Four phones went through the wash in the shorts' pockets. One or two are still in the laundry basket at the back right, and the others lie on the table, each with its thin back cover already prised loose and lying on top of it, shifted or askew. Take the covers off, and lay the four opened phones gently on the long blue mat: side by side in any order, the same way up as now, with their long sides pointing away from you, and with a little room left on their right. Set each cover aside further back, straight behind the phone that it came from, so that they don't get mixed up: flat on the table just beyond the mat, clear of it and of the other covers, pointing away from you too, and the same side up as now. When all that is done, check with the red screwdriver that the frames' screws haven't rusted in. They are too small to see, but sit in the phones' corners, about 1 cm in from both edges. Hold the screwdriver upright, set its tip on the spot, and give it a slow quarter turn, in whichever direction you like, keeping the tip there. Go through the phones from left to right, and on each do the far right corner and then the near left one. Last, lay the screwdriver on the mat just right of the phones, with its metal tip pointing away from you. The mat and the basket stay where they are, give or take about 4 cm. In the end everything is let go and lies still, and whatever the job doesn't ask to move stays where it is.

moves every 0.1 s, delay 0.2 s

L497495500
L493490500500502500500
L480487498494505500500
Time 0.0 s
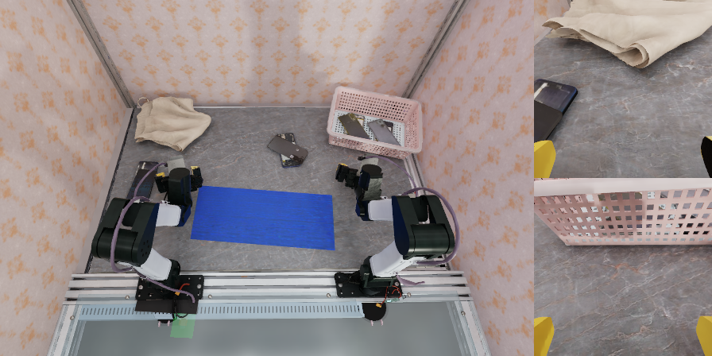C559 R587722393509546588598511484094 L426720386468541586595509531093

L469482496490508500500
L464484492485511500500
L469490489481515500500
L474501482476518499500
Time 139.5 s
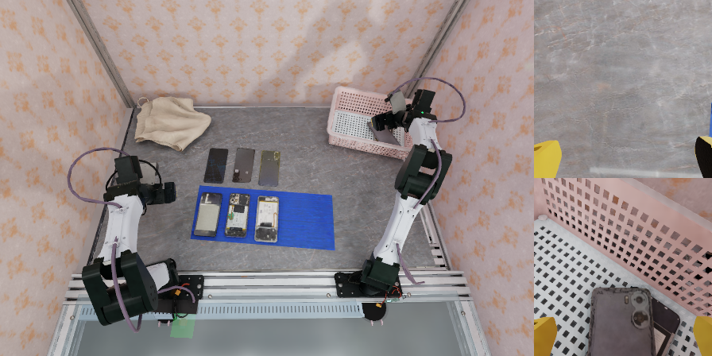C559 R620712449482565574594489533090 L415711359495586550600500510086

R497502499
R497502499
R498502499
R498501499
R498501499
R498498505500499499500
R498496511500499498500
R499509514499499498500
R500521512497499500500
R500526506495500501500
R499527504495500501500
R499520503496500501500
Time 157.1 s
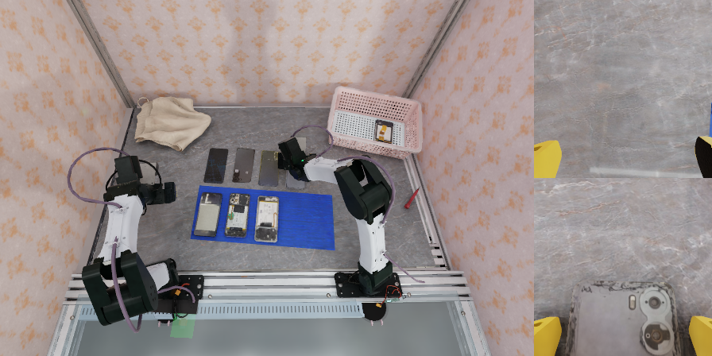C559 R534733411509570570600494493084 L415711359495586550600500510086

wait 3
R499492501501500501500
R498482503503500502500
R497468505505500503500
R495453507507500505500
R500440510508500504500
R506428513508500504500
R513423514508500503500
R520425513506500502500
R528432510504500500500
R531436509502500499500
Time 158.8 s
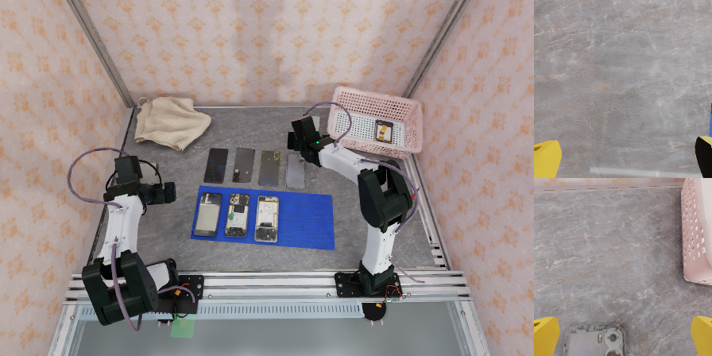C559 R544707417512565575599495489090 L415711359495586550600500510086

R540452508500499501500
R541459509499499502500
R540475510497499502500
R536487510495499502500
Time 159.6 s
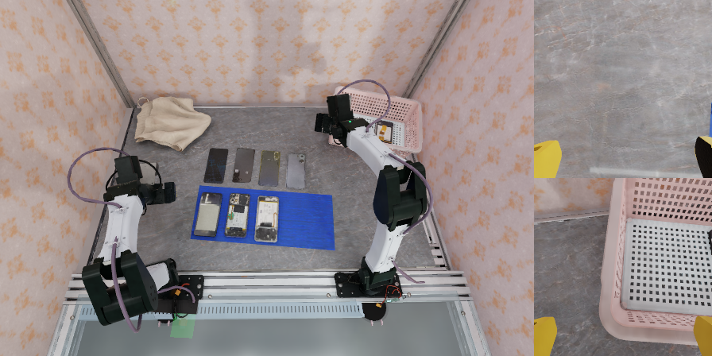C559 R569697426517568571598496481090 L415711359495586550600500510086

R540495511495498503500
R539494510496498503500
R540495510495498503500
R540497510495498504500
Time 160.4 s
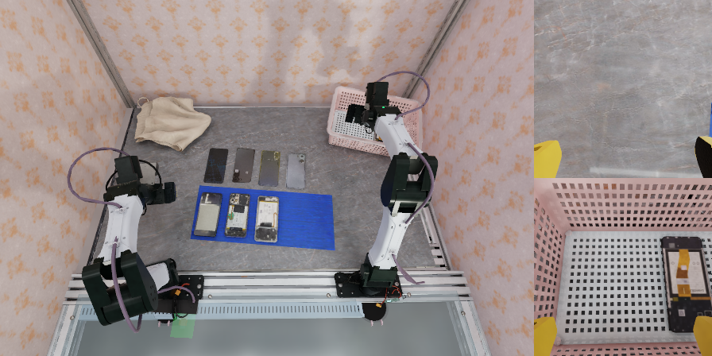C559 R598700434519574564596499473090 L415711359495586550600500510086

R534516508494497504500
R532518509494497504500
R529522509494497504500
R527524510495497504500
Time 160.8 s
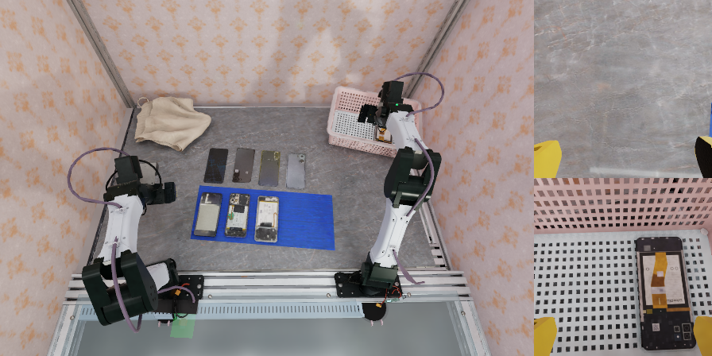C559 R611707438520578559595499470090 L415711359495586550600500510086

R524527510495496503500
R520526509496496503500
R514517507497496503500
R511512505498496503500
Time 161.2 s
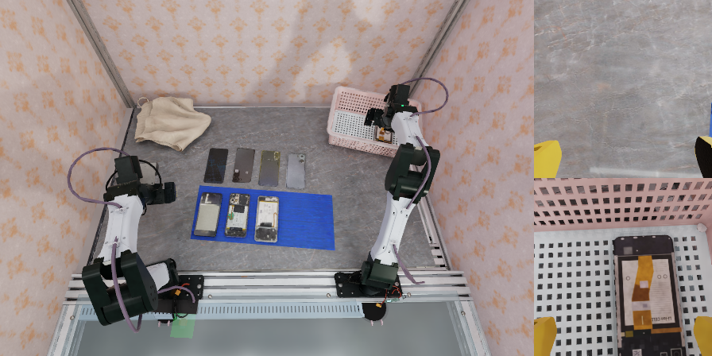C559 R618716441519581555595499469090 L415711359495586550600500510086

R509507506500497503500
R509506506500497503500
R509506505500497503500
R509505505500497502500
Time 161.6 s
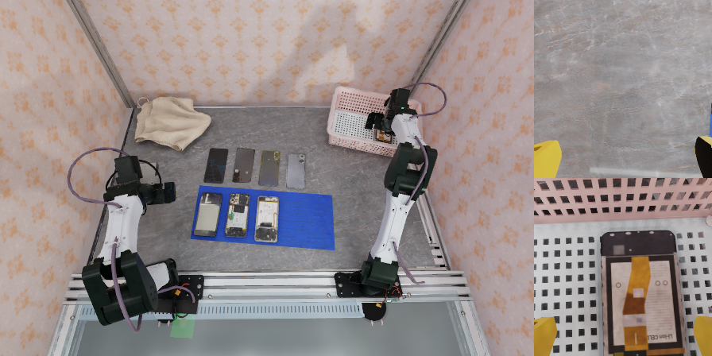C559 R621724443518583553595498469090 L415711359495586550600500510086

R508501504500497502500
R506498502500497502500
R504498500500497503500
R503500497499497503500
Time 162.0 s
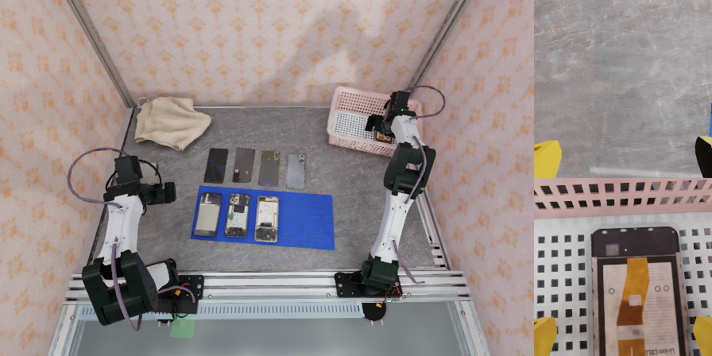C559 R623728444518584552595498469090 L415711359495586550600500510086

R503503496498497503500
R503503495498497503500
R503503496498497503500
R503503496498497503500
R503503496498497503500
R503503496498497503500
R503502496498497503500
R503500496499498502500
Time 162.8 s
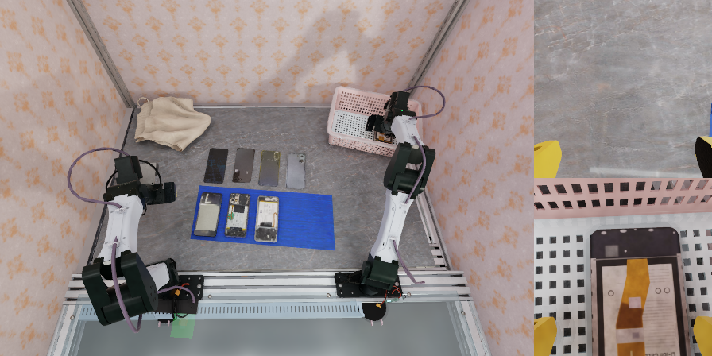C559 R623729444517584551595499470090 L415711359495586550600500510086

R501498498
R498496500
R498496500
R498496500
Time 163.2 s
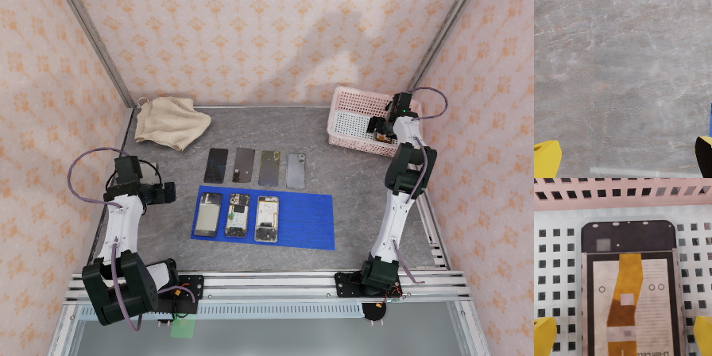C559 R624730443516585550595500470090 L415711359495586550600500510086

R498497500
R498496500
R499496500
R499496500
R499496500
R499496500
R499496500
R499496500
R499496500
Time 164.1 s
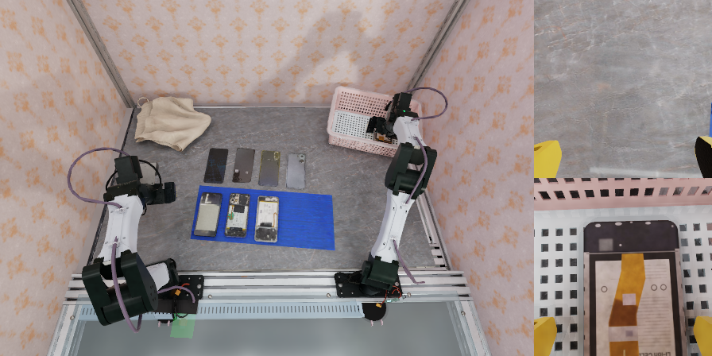C559 R624730443515585551596500471090 L415711359495586550600500510086

R500496500
R500496500
R500496500
R500496500
R500496500
R500496500
R500499500500500500500
R500502500
R500504499499500501500
R500506499
R500509498498500501500
R501511498
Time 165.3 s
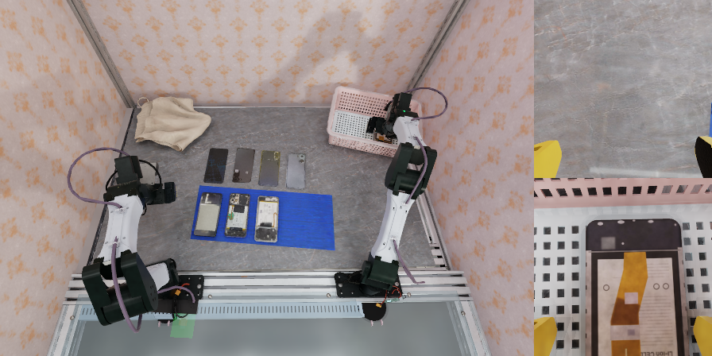C559 R623730443514585550596501472090 L415711359495586550600500510086

R501513498
R500515498497500500500
R501518497496500501500
R501520497496500501500
R500521497496501501500
R501517498497501501500
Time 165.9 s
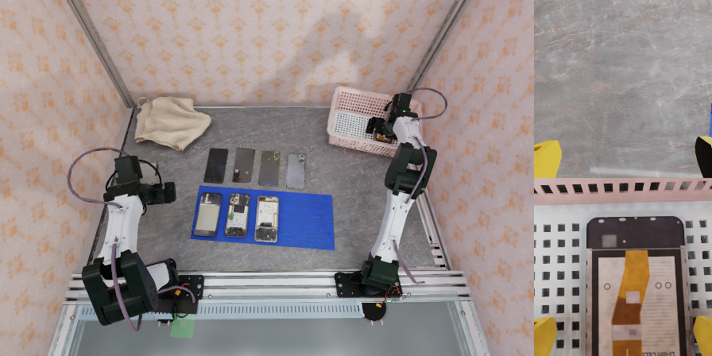C559 R623731443514586550596501472090 L415711359495586550600500510086

R501519497496501501500
R501522497496501501500
R500500500500500500500
hold
hold
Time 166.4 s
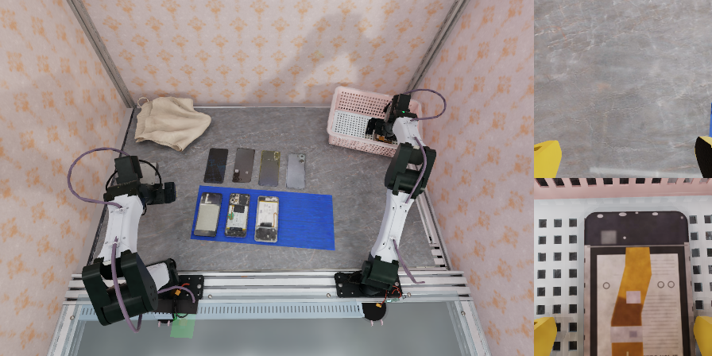C559 R623732443514586549596501472090 L415711359495586550600500510086

hold
R500501500500500500466
R500501500500500500466
R500501500500500500481
hold
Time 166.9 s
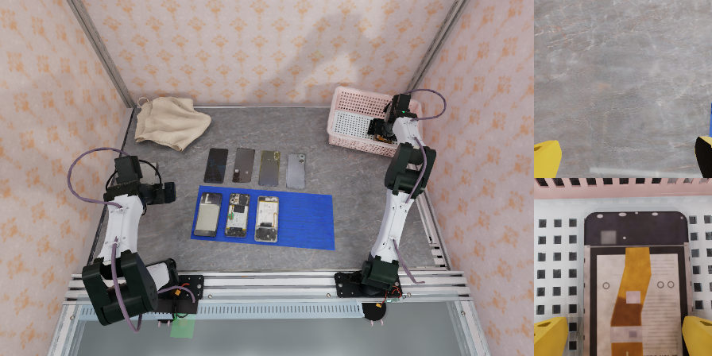C559 R623732443514586549596500472057 L415711359495586550600500510086

hold
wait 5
R500497500501500500534
R500493501501500500534
R504490500502500500519
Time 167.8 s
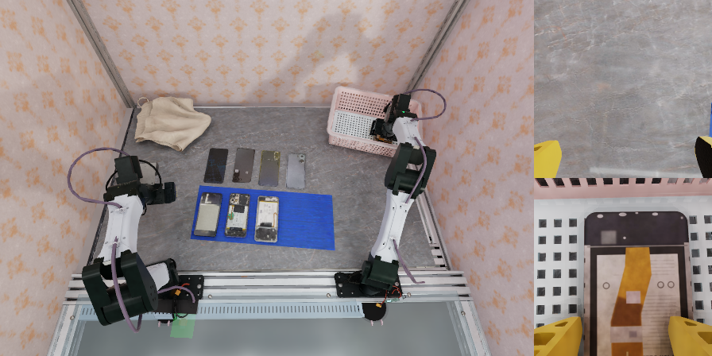C559 R623732443514586549596501472071 L415711359495586550600500510086

R509488499502499500500
R508488499
R507488499
R504488500
